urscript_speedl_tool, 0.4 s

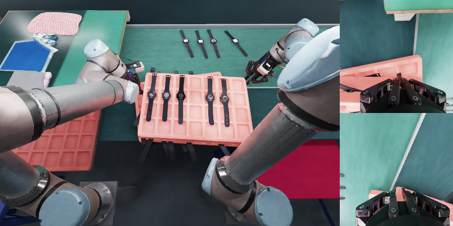R 404 688 486, -37 92 -14, 35 0 -94, 21. L -145 704 429, 40 92 -2, 5 0 100, 0. Camera 759, 0 91 40, 100 -1 0

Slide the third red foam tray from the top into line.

speedl(in_tool([0.013, 0.033, 0.037, 0.16, -0.03, 0.36]), a=5) # right
rq_move(255) # right
speedl(in_tool([0.000, 0.000, 0.006, 0.00, -0.03, 0.02]), a=5) # left
rq_move(255) # left
